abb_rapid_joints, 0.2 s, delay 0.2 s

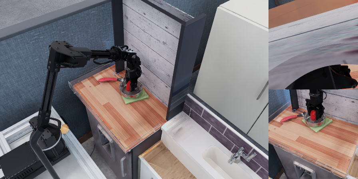R joints 6 28 3 1 58 22, 375 42 44, 0 1 -100, -28 -96 -1, 35. Camera -15 -468 722, 42 53 -74, 78 -63 0
MoveAbsJ [5.9,28.1,2.6,0.5,57.9,22.0], vmax, fine, tool0;
g_MoveTo 35.2;

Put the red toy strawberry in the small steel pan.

MoveAbsJ [6.0,29.8,3.3,0.2,56.2,22.2], vmax, fine, tool0;
g_MoveTo 50.6;
